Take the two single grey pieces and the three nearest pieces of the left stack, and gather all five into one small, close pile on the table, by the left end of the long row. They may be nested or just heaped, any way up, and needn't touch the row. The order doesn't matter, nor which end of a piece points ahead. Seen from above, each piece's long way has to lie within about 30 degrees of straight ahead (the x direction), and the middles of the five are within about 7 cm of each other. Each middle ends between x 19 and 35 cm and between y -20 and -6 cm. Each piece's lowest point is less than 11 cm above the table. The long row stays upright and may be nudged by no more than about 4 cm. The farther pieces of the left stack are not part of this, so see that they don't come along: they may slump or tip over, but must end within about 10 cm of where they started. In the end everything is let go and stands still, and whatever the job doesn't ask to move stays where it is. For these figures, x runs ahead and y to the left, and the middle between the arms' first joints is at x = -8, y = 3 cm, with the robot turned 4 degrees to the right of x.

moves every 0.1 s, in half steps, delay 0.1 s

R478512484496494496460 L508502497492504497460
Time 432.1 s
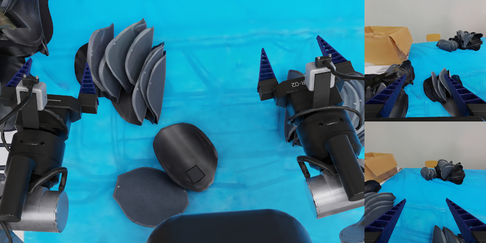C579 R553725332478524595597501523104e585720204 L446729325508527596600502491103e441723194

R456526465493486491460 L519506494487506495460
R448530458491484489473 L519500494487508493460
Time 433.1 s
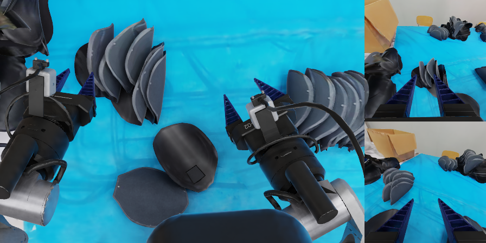C579 R529739314460540582587490547064e589718200 L456733321523550583597486481046e427721205

R448528460495484491500 L519502494487506495500
R450532458493484491500 L517504496485506494500
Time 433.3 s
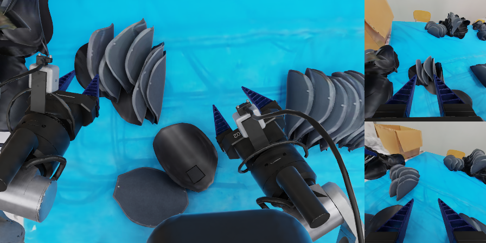C579 R523741310456542579584488553064e589718200 L459733320527554580596483479046e426721208

R446532458493482491500 L521504494483506494500
R448528460495482491500 L516502498485506494500
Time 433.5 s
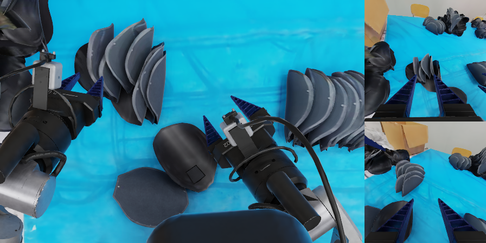C579 R518745306453546575580487558064e588718200 L461734319530558576595479478046e424720212

R448528460495482493500 L519504496485506494500
R446530458495480493500 L517506494483504494500
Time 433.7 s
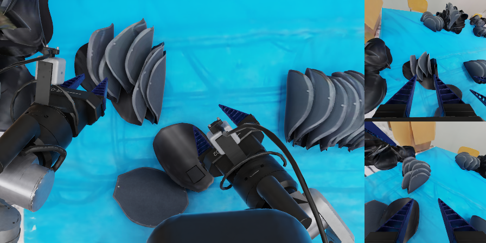C579 R513747301449548572576486563064e588718201 L463734318533562571594476477046e424720215

R448530458495482493500 L519504494485504494500
R448532458495482491500 L519504496484506496500
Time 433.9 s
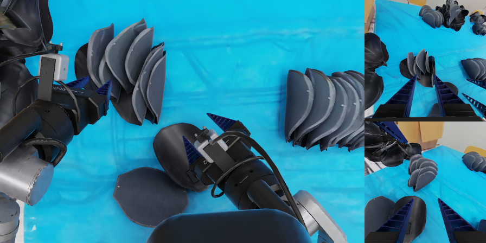C579 R508750297446551567571485569064e587719201 L465735318536565567593472477046e423719219

R446532458495480491500 L519506494482506496500
R448528460495480493500 L519504494483506494500
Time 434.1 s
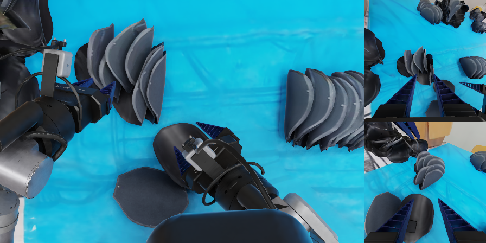C579 R503754293443554563566484573064e586719203 L467735317538569562592469477046e423719223

R454538461496484496500 L521506492483506494500
R461544466496488498500 L519506494484504496500
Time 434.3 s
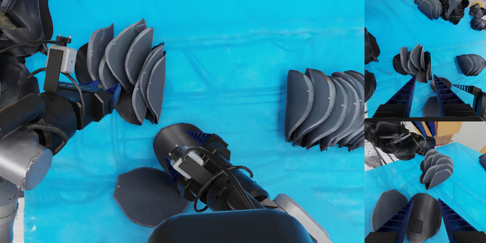C579 R498757289441556558561484578064e586720204 L469736316541571557591466477046e423718226

R469544469496490496500 L517504496486504497500
R478528480498494498500 L512502497490504497500e484484522
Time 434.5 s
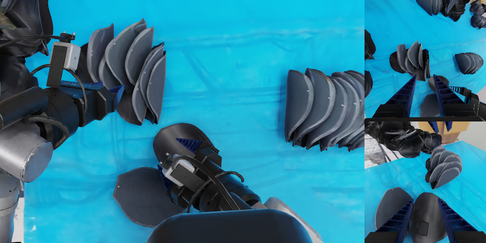C579 R494761286439557555557484580064e585720204 L471736315543574552590463478046e423717229

R489526491 L510504497490502499500e478482520
R498530498 L510504497490502499500
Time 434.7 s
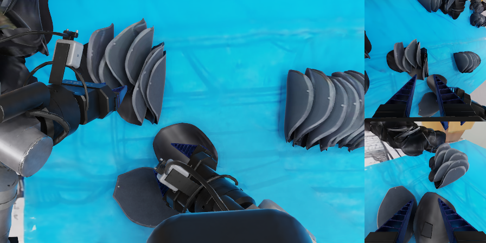C579 R492764284438558554556484581064e584721204 L472737315544575549590462478046e422716231

R502530496500502498500 L510504497492504499500
R502524498 L506504497494502499500
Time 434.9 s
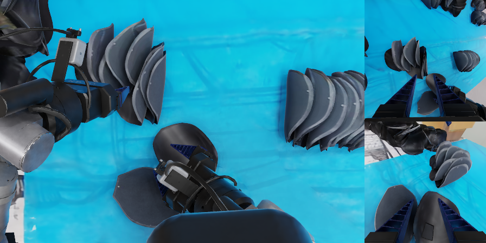C579 R492767284439558554556484581064e584721203 L473737314545576546589461478046e421714233

R498520496498502500500e502500504 L506502497494502499500
R498518498 L506502497494502497500e481484510
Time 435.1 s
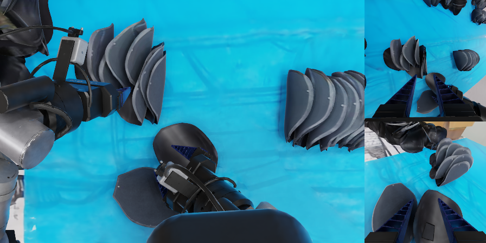C579 R492769284439558554557484581064e583721203 L474737314545577544589460479046e420714234

R500516498 L506502499e477482510
R502516500500502500500 L502504498496502500500
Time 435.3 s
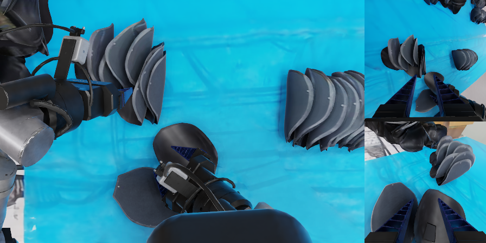C579 R492770284439558554557484581064e583721203 L475737314546578543589459479046e419713235

R502516500 L506502497494502499500
R500512498
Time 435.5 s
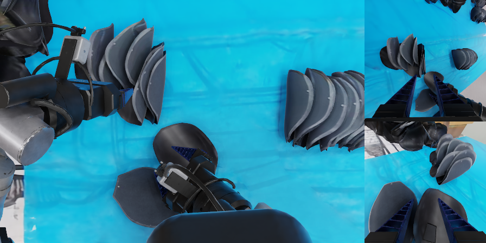C579 R492772284440558555558484580064e583721203 L475737314547578541588458479046e418712236

R500504500
hold
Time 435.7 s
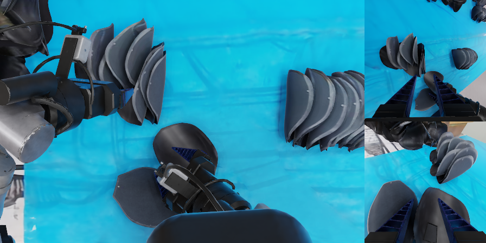C579 R493773284440558555558484580064e583721203 L475737314547578541588458479046e418711236

hold
R500502502500502500460 L500500500478464482500
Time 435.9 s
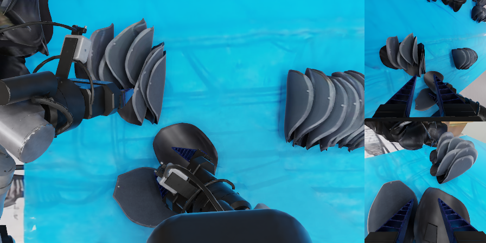C579 R492773284440558555558484580064e583721203 L475737313547578541588458479046e418712236

R500504504500502500460 L500500500458430463500
R500506502500500500460 L498500502452418459500
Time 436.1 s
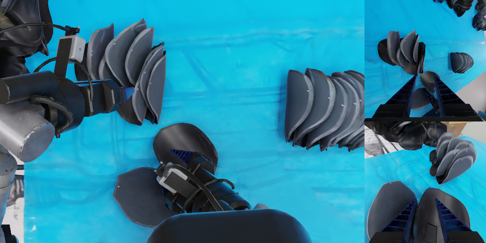C579 R492773284440558555558484580041e583721203 L476738313547579540586449500046e420713236

R502504502500500500470 L498500502450418458500e517512492
R522478504500504500482 L500500502454422459500e505506490
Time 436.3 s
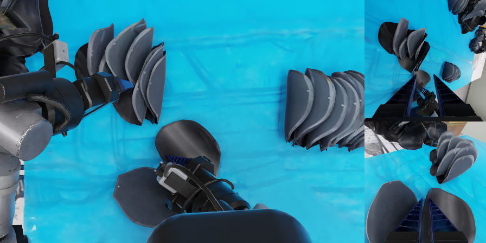C579 R492773284440558555558484580013e583721203 L476737313547579540571440535046e424715236

R542456505500508498495 L496500502458428463500
R536462502498506498500 L498500500473450475500
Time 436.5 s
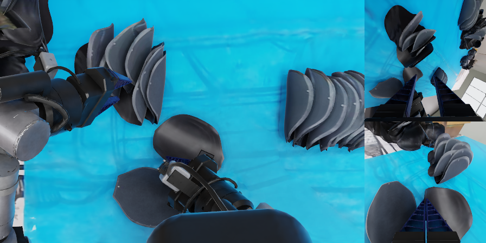C579 R495770285441558556560484579003e584720202 L476738313547579540548439563046e425716235

R538478522500514498500e505496492 L498498502471450475500
R550490542502524498500 L498498502461434466500e503504490
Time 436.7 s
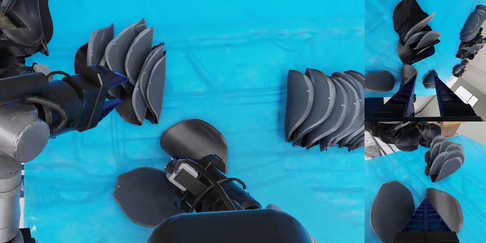C579 R499767286444559558562484577002e585719201 L476738313547579540529443577046e427717234

R539496532500520498500 L498498502473450475500e485496490
R541496533500522498499 L498502498472452477500
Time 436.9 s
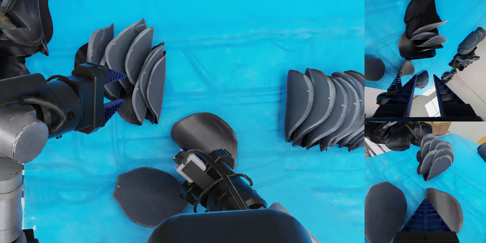C579 R504767289449559562568483571002e584719199 L475737314547578540504453588046e428718233

R550494544502526498499 L502500498461436466500
R541496535502520498499e490502499 L500498500471452475500e501502494
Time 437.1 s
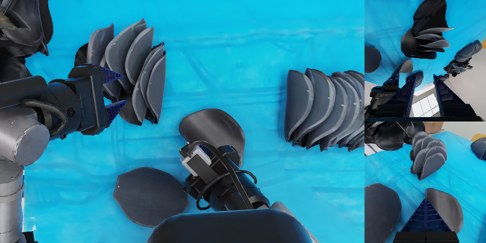C579 R508766293455559567573482566002e582720198 L475738314547579540481464592046e428719232

R537496530502520498499 L498496502474454477500e488498495
R539498532502520498499 L498500500471450475500
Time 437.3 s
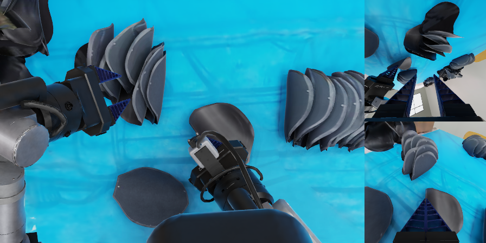C579 R512766297460559570578482560002e580720198 L475738314547579540462477590046e430719232

R539500530502520498499e493504507 L502500498473454475500
R526500519500512498499e506504515 L498498502483470486500e488498495
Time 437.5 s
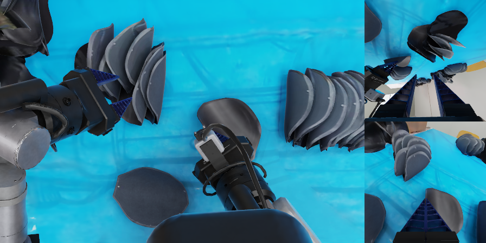C579 R516765300466558574582481553002e579720198 L476738314547579540445492583046e430720231

R512506515500508498499 L498498502487476489500e474492495
R510512517502508500499 L498500498485474488500
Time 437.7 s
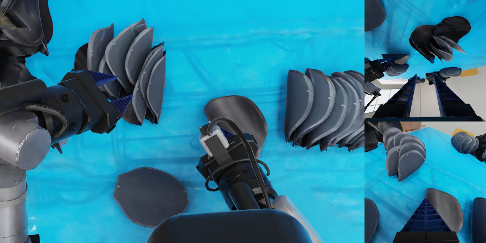C579 R518766302469559575584480550002e579721199 L475737314547578540436499577046e430720231

R510514515502508500499 L502500498485476486500
R511514513500508498499e508504517 L502498500489480489500e484494496
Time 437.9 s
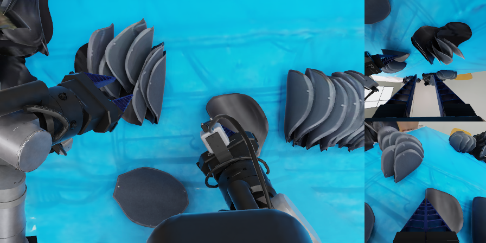C579 R519767303471558576586480548002e578721199 L475738314547579540429507570046e429719231

R507510511500506500499e512504521 L498500502491482491500e472490497
R505508511502502498499 L498500498491486493500
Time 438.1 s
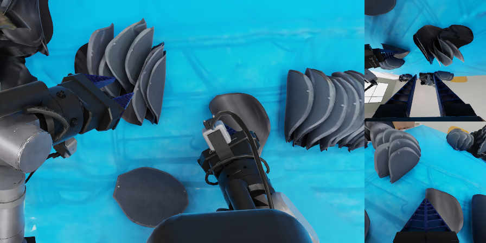C579 R521768305474558577587480545002e578721200 L475737314547578540424513564046e428719230

R507510509502504498499 L500500498491484493500
R507510511502506498499 L500498500491484493500
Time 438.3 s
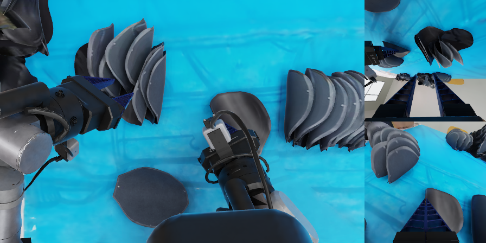C579 R521769306475558578588480544002e578721201 L475738314547579540421517559046e427719230

R505508507e512502517 L500496502495490493500e482492498
R504506502e524500523 L498496504478460480500e494498499
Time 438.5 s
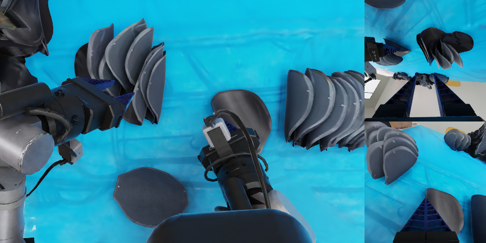C579 R521769307476557579589479542002e578722202 L475738314547578540419521555046e428719230

R504506498 L498502500457428465500
R504504498 L502498498474454477500
